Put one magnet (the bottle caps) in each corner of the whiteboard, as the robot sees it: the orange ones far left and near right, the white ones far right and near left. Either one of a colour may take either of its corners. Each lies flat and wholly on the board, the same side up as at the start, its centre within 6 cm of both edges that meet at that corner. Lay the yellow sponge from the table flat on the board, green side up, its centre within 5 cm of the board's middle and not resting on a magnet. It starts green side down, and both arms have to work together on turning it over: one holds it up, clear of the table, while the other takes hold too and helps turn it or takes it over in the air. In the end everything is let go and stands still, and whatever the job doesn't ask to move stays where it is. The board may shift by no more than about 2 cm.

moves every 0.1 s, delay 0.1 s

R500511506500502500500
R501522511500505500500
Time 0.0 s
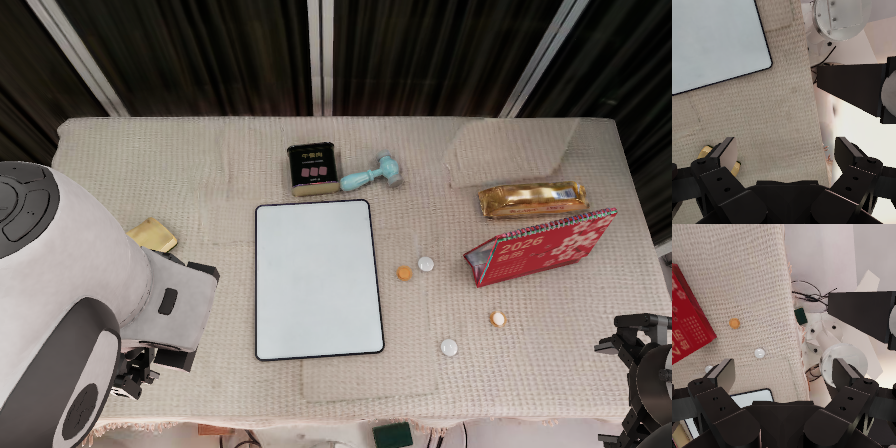C567 R575636254500600503484503401085e557554136 L451642271497600498481497402085e433553157

R502546522499512500500
R502569531498519501500
R503587538496527501500
R503597542495532502500
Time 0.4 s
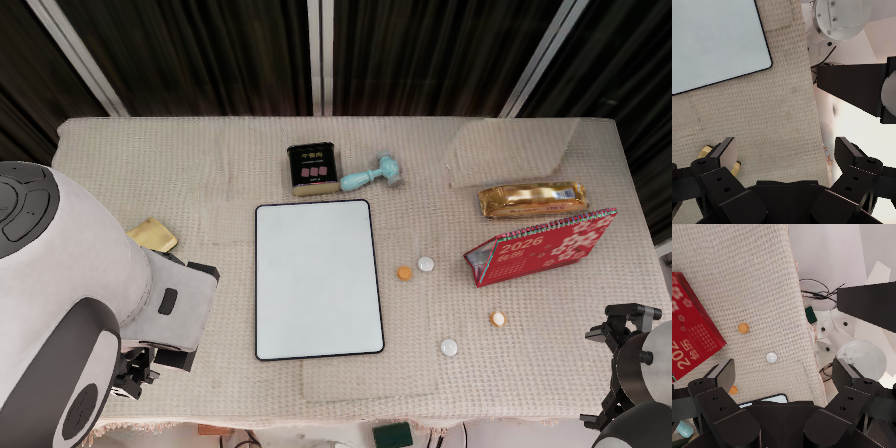C567 R576645260501600506473506404085e557551143 L451642271497600498481497402085e433553157

R504600544495535502500
R504599546495537503500
R504597546496536503500
R504595549496535503500
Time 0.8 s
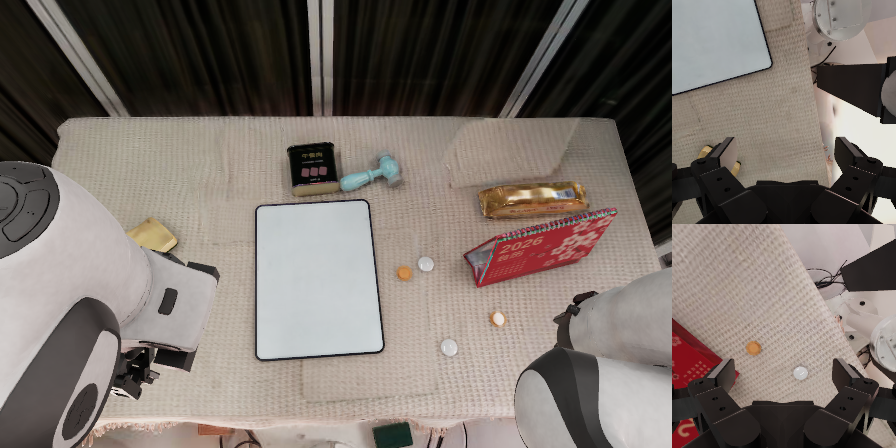C567 R576671271502600504442504419085e560546171 L451642271497600498481497402085e433553157

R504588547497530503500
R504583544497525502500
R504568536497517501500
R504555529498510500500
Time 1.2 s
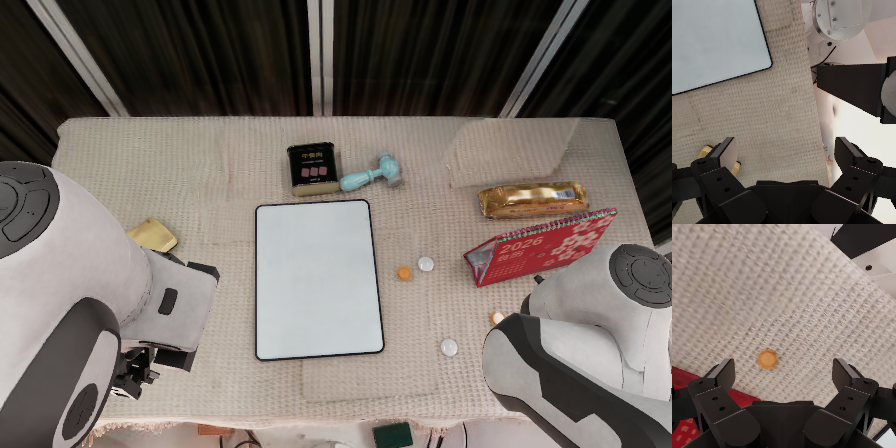C567 R576695283500600502420501440085e566551200 L451642271497600498481497402085e433553157

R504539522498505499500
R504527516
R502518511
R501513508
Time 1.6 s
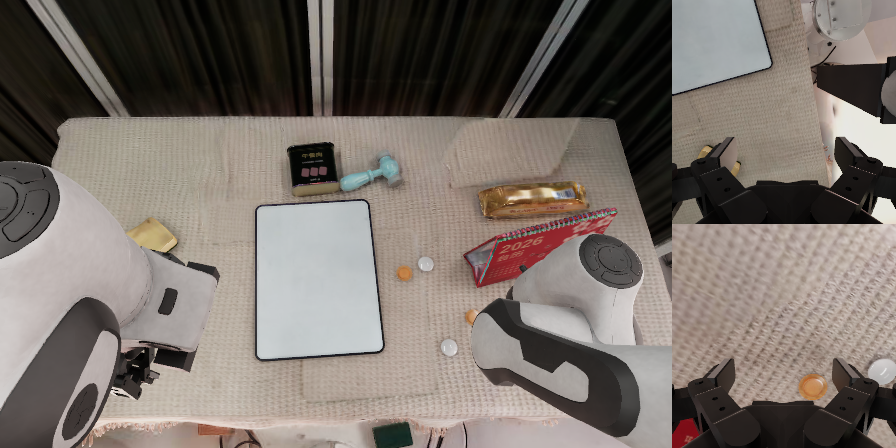C567 R577707289499600500416499445085e570558214 L451642271497600498481497402085e433553157

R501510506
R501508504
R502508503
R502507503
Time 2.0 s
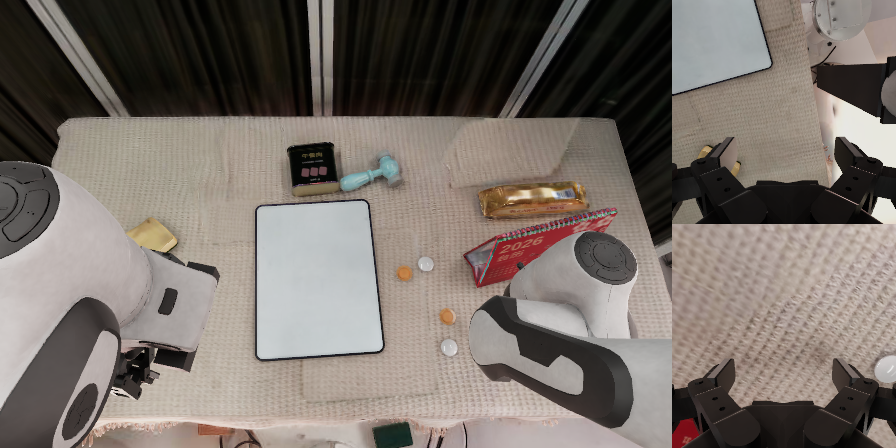C567 R576708290499600500416499446085e570559215 L451642271497600498481497402085e433553157

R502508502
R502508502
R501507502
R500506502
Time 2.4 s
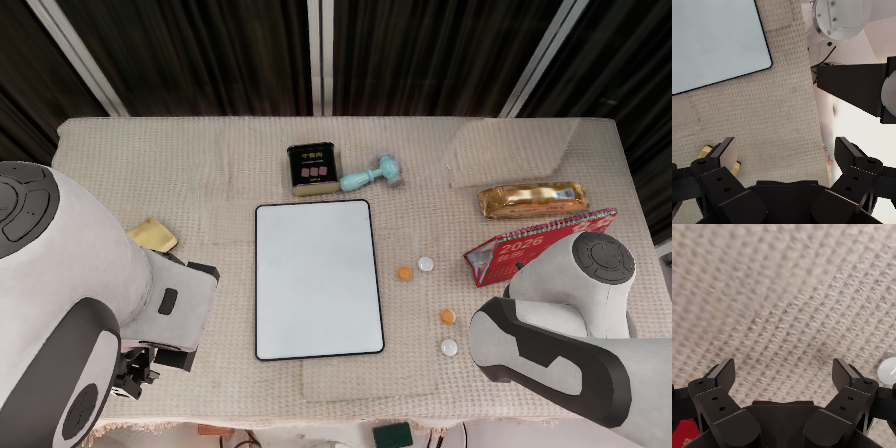C567 R577709290500600500416500446085e570559216 L451642271497600498481497402085e433553157

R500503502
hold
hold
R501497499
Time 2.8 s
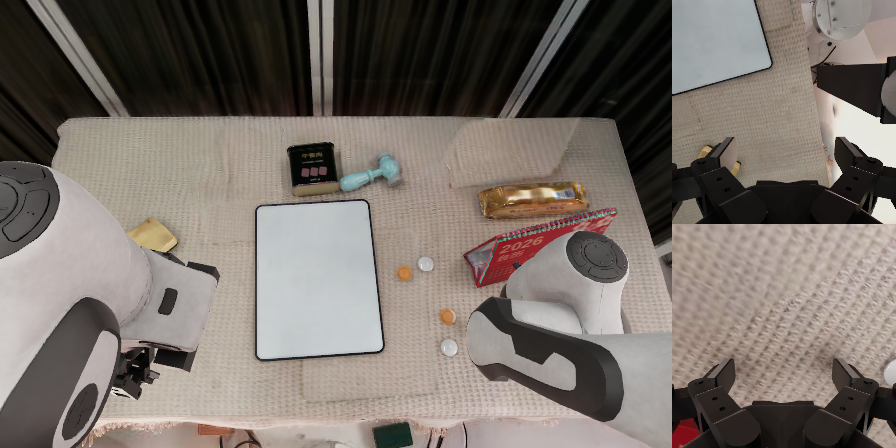C567 R577711291500600499416500446085e570561218 L451642271497600498481497402085e433553157

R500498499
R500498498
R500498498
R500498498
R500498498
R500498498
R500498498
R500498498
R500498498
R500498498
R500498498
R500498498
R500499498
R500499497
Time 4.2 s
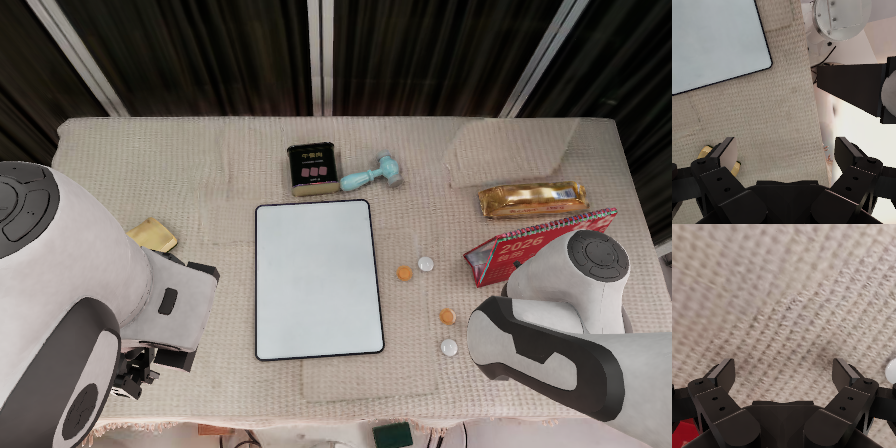C567 R577710291501600500416500446085e570560217 L451642271497600498481497402085e433553157

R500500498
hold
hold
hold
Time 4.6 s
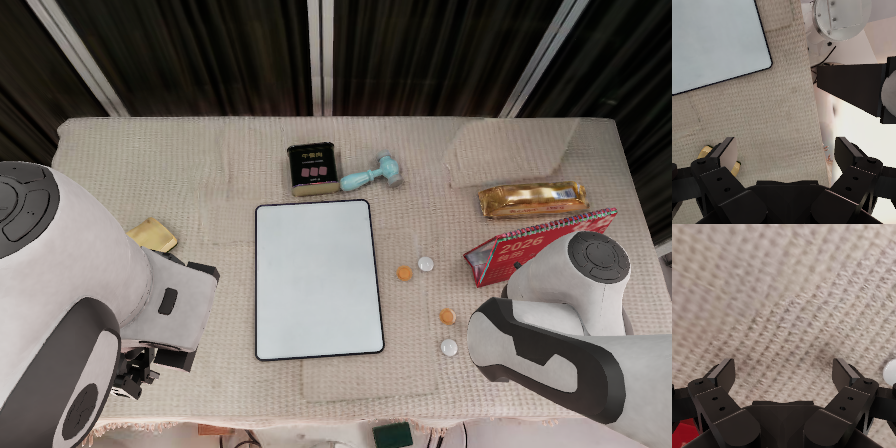C567 R577710290501600500416500446085e570560217 L451642271497600498481497402085e433553157

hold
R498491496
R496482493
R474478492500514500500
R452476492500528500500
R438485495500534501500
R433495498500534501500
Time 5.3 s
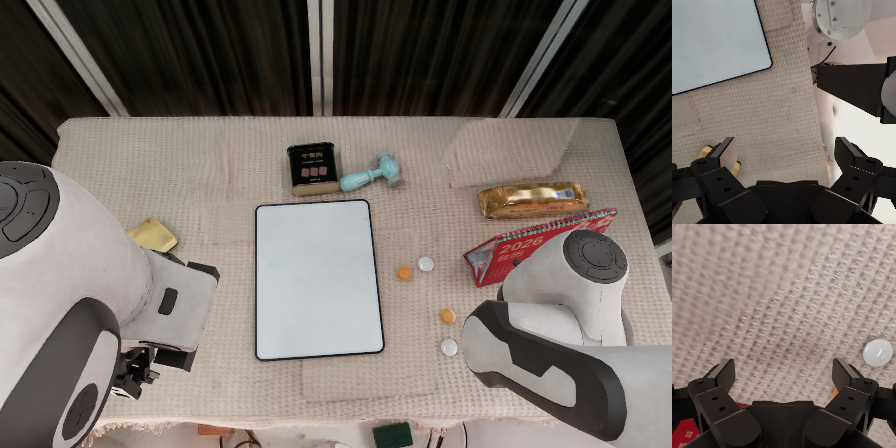C567 R571705289501600500409501459085e567557213 L451642271497600498481497402085e433553157

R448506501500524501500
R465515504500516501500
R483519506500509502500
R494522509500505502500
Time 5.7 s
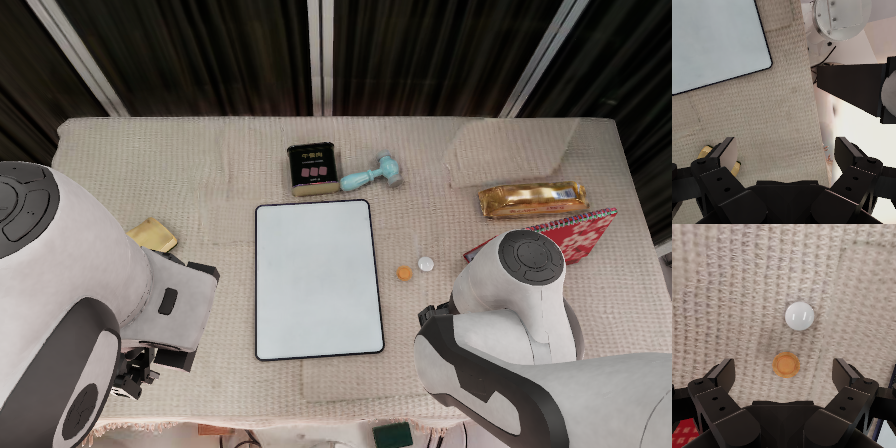C567 R555704288502600500402502481085e561556212 L451642271497600498481497402085e433553157

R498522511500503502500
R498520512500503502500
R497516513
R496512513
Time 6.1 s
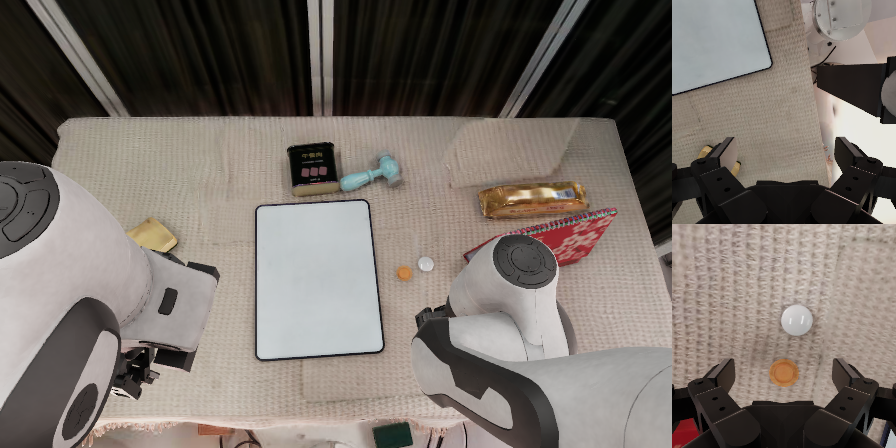C567 R555707288502600499402501483085e561558214 L451642271497600498481497402085e433553157

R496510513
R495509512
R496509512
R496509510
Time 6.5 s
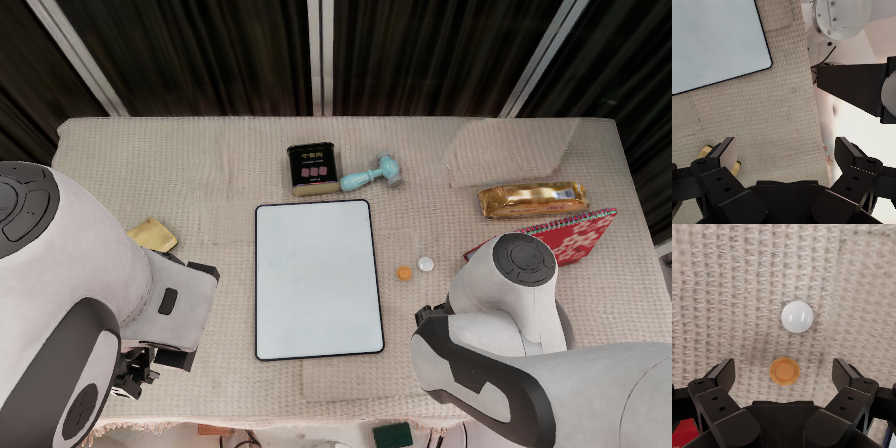C567 R555708289501600499401501484085e560559215 L451642271497600498481497402085e433553157

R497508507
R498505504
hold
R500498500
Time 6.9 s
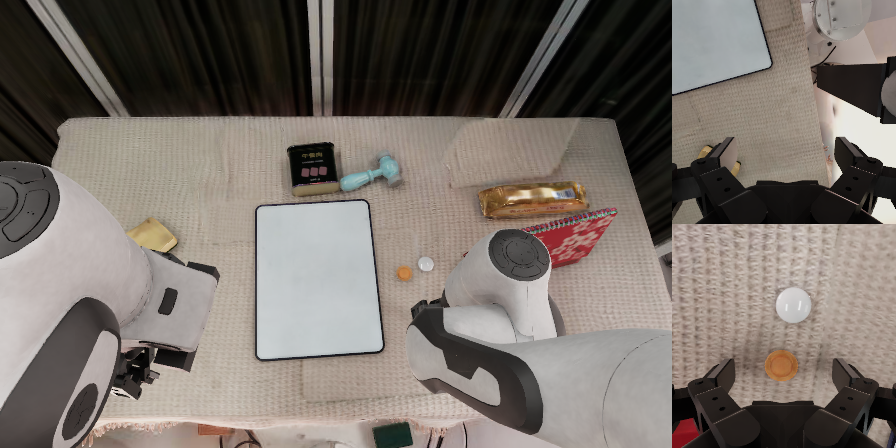C567 R553711291500600499401500486085e560560218 L451642271497600498481497402085e433553157

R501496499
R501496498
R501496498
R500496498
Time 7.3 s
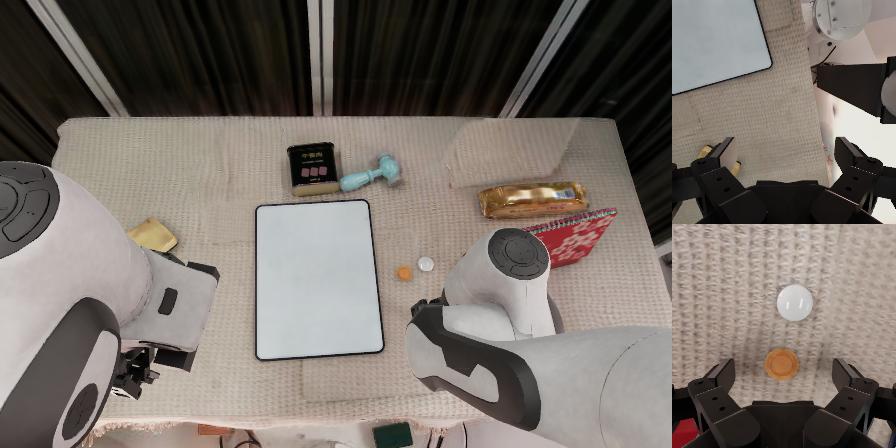C567 R554711292500600499401500485085e560561219 L451642271497600498481497402085e433553157

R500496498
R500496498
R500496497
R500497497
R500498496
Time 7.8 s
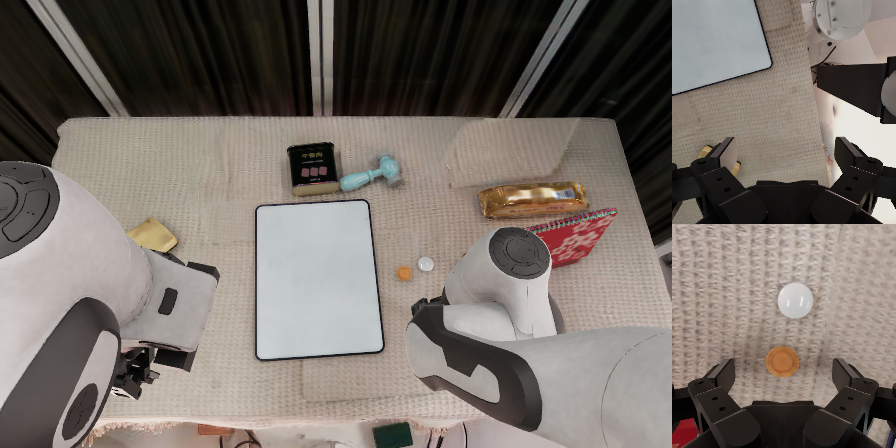C567 R554710292500600500401500485085e560561218 L451642271497600498481497402085e433553157

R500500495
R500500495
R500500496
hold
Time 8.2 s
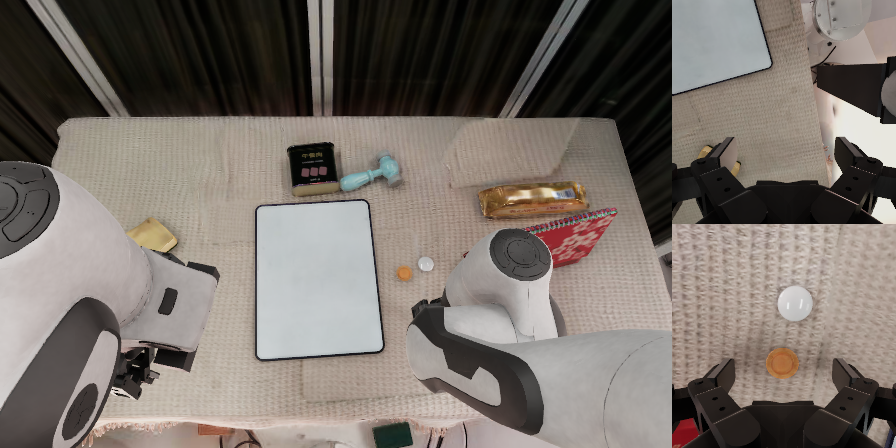C567 R554710291500600500401500485085e560560218 L451642271497600498481497402085e433553157

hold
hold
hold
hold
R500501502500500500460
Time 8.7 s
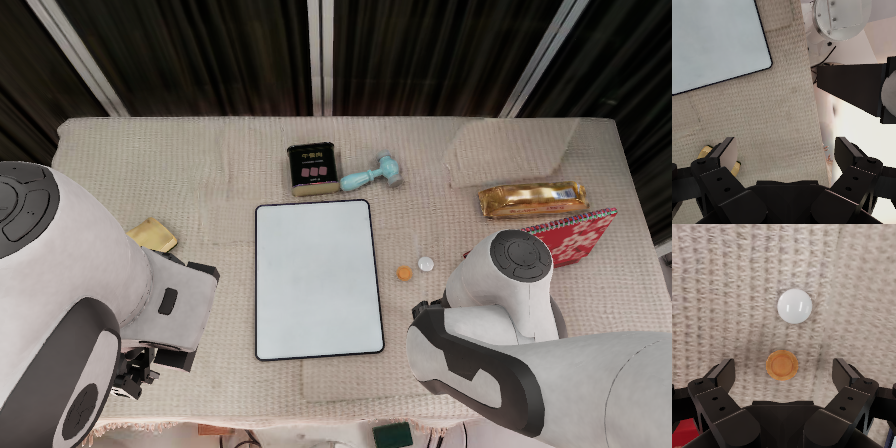C567 R554710291500600500401500485085e560560218 L451642271497600498481497402085e433553157

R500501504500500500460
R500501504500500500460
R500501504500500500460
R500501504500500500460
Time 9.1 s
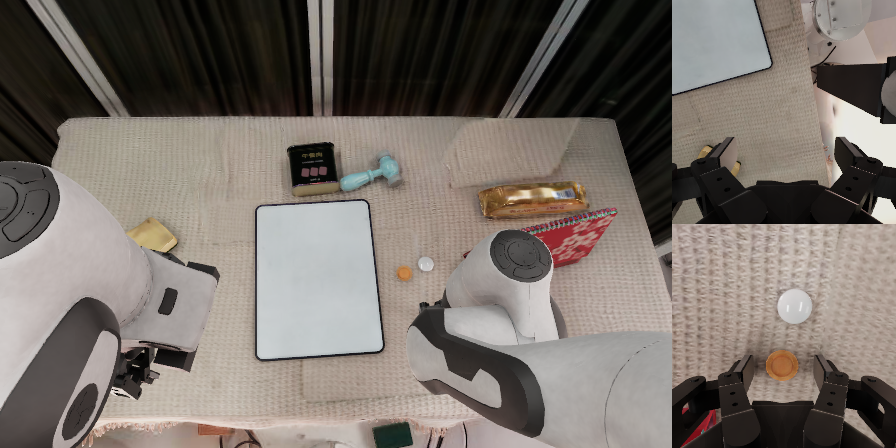C567 R554710291500600500401500485047e560560217 L451642271497600498481497402085e433553157

R500501504500500500460
R500501504500500500472
R500502504500500500473
R500502503500500500473
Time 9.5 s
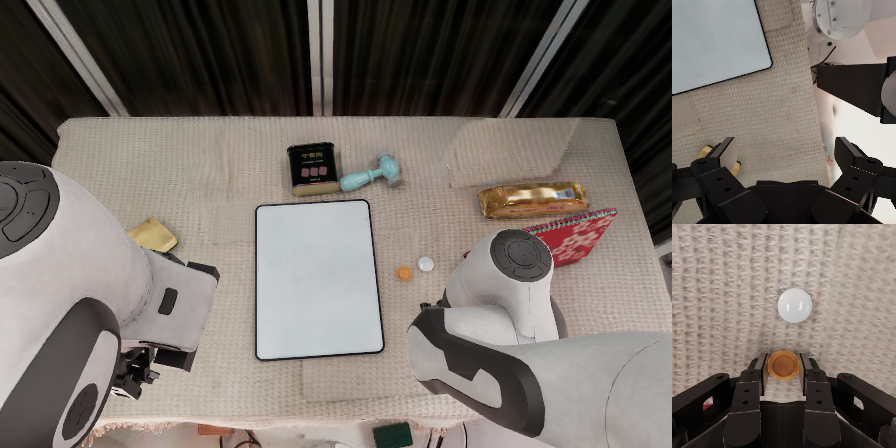C567 R554710291500600500401500485027e560560217 L451642271497600498481497402085e433553157

R500502503
R500502502
R500503501
R500503501
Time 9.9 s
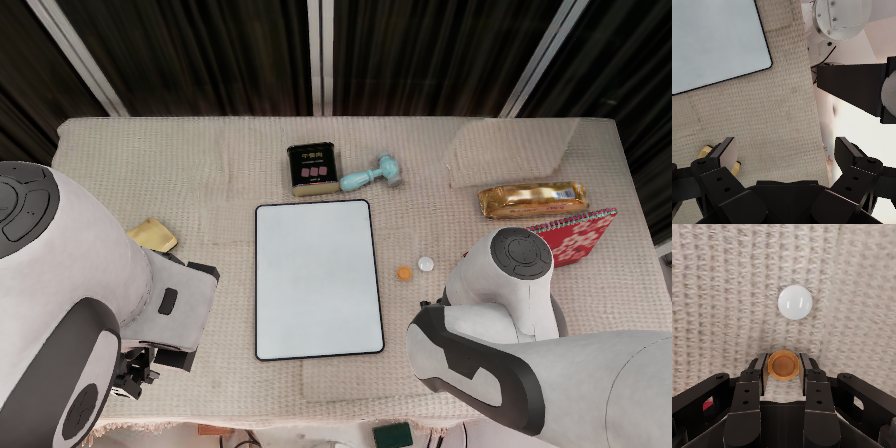C567 R554709292500600500401500485027e560560217 L451642271497600498481497402085e433553157

R500503500
R500503501
R500502501
hold
hold
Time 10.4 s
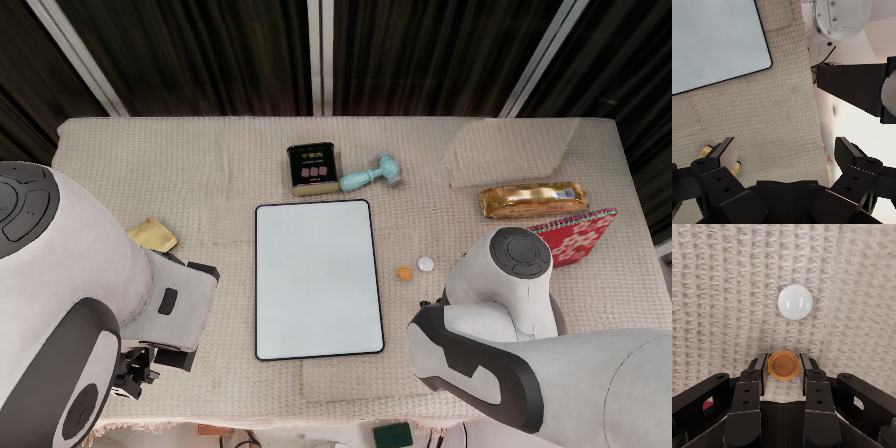C567 R554710292500600500401500485027e560560217 L451642271497600498481497402085e433553157

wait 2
R498491496
R496481492
R475469485500495500490
R454458479500490500490
R430460477500483500490
R416467475501479499490
R421481476501481499490
